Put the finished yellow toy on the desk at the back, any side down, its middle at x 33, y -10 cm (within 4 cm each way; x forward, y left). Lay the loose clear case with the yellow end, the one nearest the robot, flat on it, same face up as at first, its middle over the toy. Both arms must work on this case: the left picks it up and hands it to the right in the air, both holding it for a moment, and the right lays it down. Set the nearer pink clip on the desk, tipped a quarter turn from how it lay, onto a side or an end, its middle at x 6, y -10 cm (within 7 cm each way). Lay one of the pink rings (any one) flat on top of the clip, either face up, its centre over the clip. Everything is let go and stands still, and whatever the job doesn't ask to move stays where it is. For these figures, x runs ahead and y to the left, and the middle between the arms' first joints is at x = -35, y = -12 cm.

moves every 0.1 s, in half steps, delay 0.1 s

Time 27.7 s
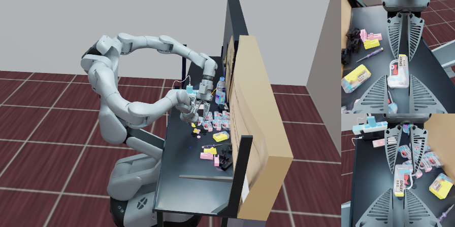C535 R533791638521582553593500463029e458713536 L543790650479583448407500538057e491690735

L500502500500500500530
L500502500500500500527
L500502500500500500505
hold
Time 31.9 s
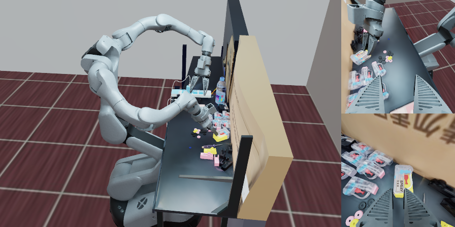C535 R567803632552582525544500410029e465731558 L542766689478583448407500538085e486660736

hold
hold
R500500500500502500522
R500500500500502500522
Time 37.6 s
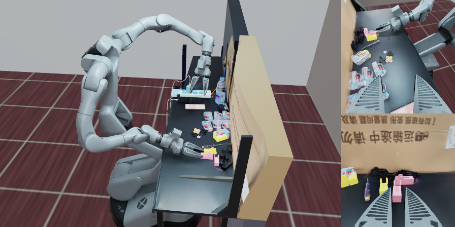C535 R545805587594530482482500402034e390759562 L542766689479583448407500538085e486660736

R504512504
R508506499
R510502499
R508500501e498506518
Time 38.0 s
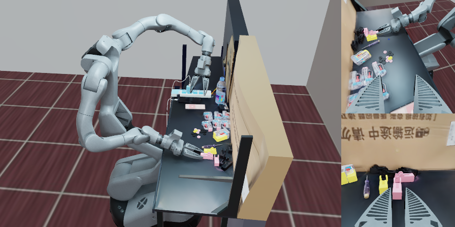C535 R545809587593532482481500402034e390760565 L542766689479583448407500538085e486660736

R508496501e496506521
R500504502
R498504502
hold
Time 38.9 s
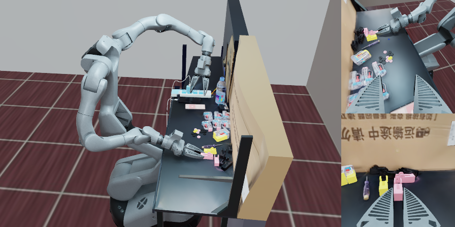C535 R546808587593531482481501402024e389761567 L542766689479583448407500538085e486660736

R500500500500500500477
R500500500500500500477
R500486500
R500474500
R500450498
R498436498498500504490
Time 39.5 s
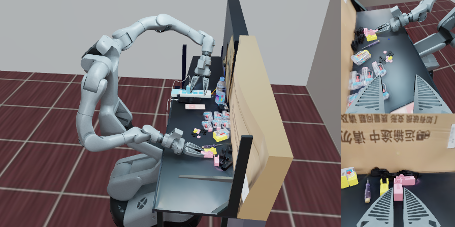C535 R546805587594531483482501402024e389761566 L542766689479583448407500538085e486660736

R492446505493492511490e494494485
R487464511490486517490e498492482
R478488518487480526490
R478492518485478528490
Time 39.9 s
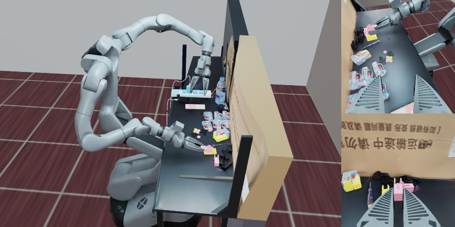C535 R544796588591539486488494401024e390759563 L542766689479583448407500538085e486660736

R482490516483478526490
R485488514480478524490e547502489
R485488512480478524490e558508500
R484488520485478526490
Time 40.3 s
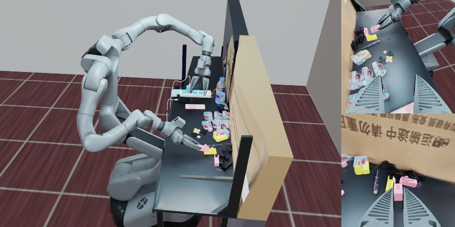C535 R540796590583555494505481402024e398759558 L542766689479583448407500538085e486660736

R488486517483478526490
R491482513482478524490
R491480513482478524490e615470464
R495480507482478522490
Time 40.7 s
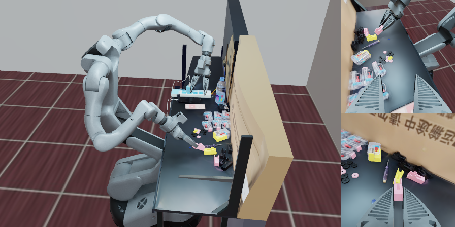C535 R534796595571570500525475407024e414757557 L542766689479583448407500538085e486660736

R495482492482474522490e618362345
R510476477481492512490
R523464455479500510490e617282367
R521456472477494514490e637282427
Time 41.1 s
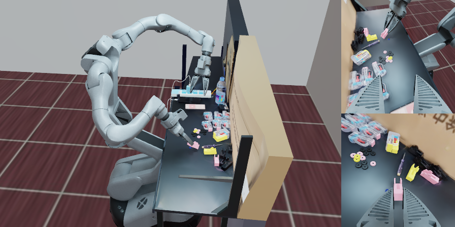C535 R528799602558581506545474415024e433738537 L542766689479583448407500538085e486660736

R519452486474488521490e650294472
R517450492471484527490e654314510
R519448504469480529490e653338542
R522444518469476527490e644362569
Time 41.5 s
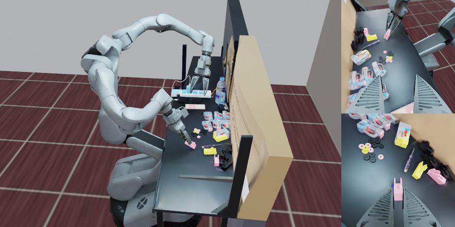C535 R524799604544590502557474422024e453715534 L542766689479583448407500538085e486660736

R522446536474472523490e620390586
R513462551480474520490
R497480551482476524490
R489486551483476526490
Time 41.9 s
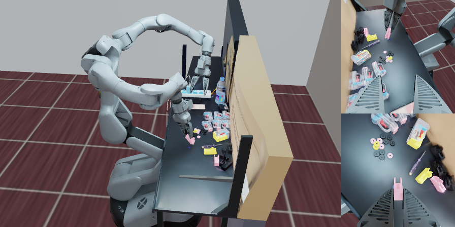C535 R525793610527596492574475438024e475696549 L542766689479583448407500538085e486660736

R485490550483476526490e556452615
R483492552483476526490e547424624
R495484551482476524490
R497478553482476522490
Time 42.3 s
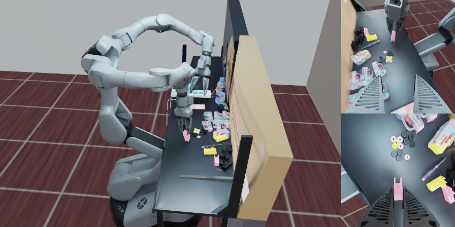C535 R521793619509598485587485453024e485687571 L542766689479583448407500538085e486660736

R491480553481476526490e505434658
R489490551481476526490e492460656
R489496551480476524490e483480649
R493498545486482518490e482488617
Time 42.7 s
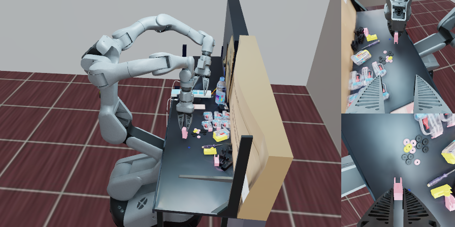C535 R519792625497597476593494464023e486678591 L542766689479583448407500538085e486660736

R496504535491486511490e484498582
R503512526496492502490
R503518512
R501520506500498502490
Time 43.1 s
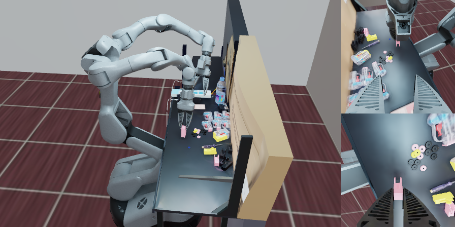C535 R518794630492595470595498470023e484678605 L542766689479583448407500538085e486660736

R500516502
R500510504
R500510504
R502512504e499498506
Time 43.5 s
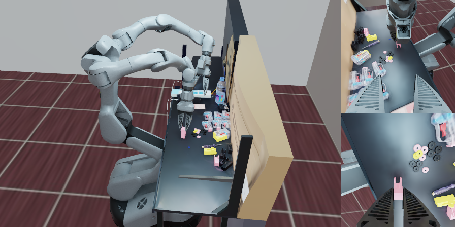C535 R517796631492595470596499471023e484680606 L542766689479583448407500538085e486660736

R504514502e499498506
R507506505
R506504503
R504504504
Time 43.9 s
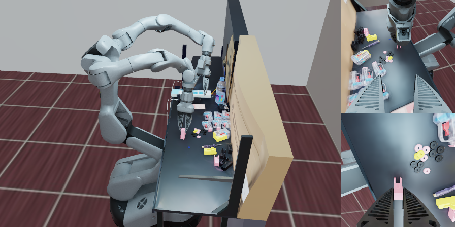C535 R517798630491595470596499471023e484680607 L542766689479583448407500538085e486660736

R504504502
R502504502
R502504502
R502504502
R504504502
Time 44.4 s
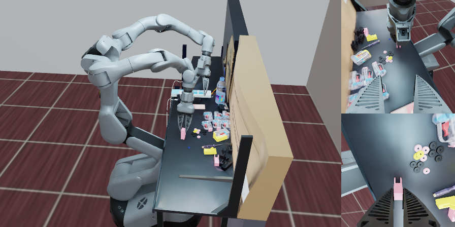C535 R517798631491595470596499471023e484680607 L542766689479583448407500538085e486660736

R504504502
R502504502
R502504502
R502504502
R502504502
R502504502
R502504502
R502504502
R502504502500498500527
R502504502500498500527
R502504502502498500525
R502502502502500500505
hold
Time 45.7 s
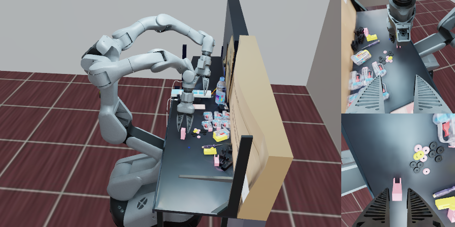C535 R518799630492595470596499471048e484680607 L542766689479583448407500538085e486660736

R500498504
hold
R501486506
R503472510
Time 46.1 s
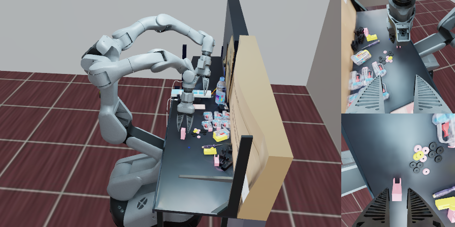C535 R518798631492595470596499471048e484680607 L542766689479583448407500538085e486660736

R514448515500496498500
R520432518502492498500
R529448511504482500500
R538468502506474499500
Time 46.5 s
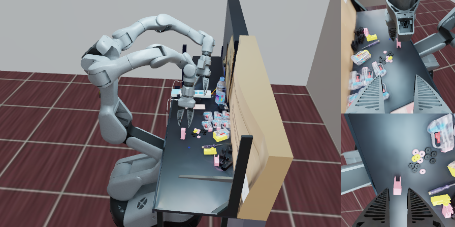C535 R519789634492595471597500475048e483674608 L542766689479583448407500538085e486660736

R541484492508468501500
R543492489510466501500e510484447
R543498487512466503500e512494440
R533504489513468505500
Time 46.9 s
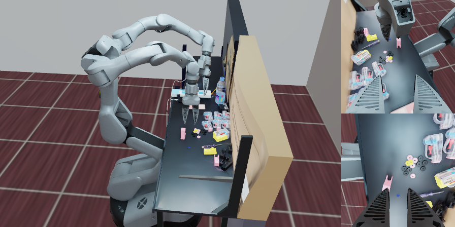C535 R528786633498597476600501498048e484668602 L542766689479583448407500538085e486660736

R529512491510466503500
R530516495510466503500
R524526498510466503500e507518453
R520534498510466503500e507526453
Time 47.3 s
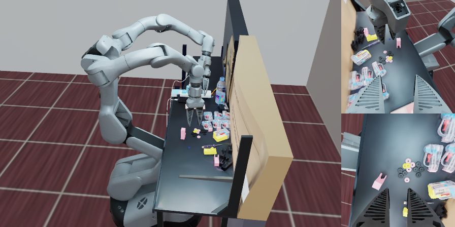C535 R535789632501599483597503523048e485668593 L542766689479583448407500538085e486660736

R510540501513466505500
R514540499511466505500
R516538498510466503500
R514534501510470503500
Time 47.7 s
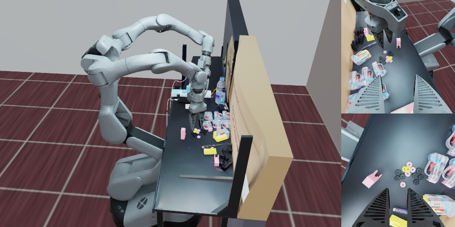C535 R538796633502600491589502546048e486672586 L542766689479583448407500538085e486660736

R512524499508480503500
R512520499506484501500
R510518497504486500500
R508518497504488500500
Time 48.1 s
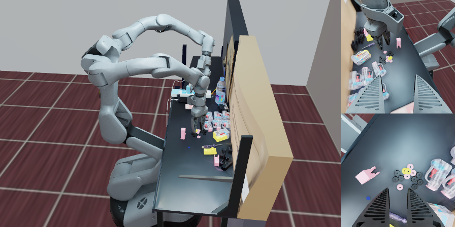C535 R540800633501600497581501559048e486676582 L542766689479583448407500538085e486660736

R508514497502488502500
R508514497502490502500
R504510498502494500500
R504510498502494500500
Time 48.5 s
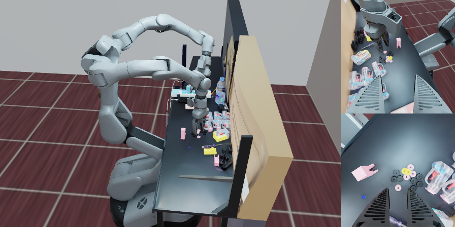C535 R542802634501600499576500565048e487679581 L542766689479583448407500538085e486660736

R508510497502490500500
R508510495502492500500
R502508496
R502504496
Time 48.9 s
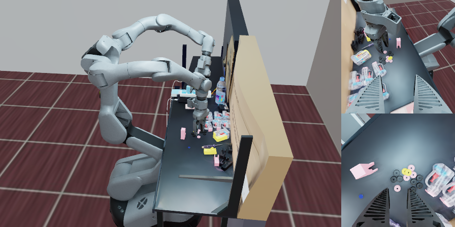C535 R542804634501600501573499569048e487681581 L542766689479583448407500538085e486660736

R504502496
R504502496
R502502496
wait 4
R500512500500500500480
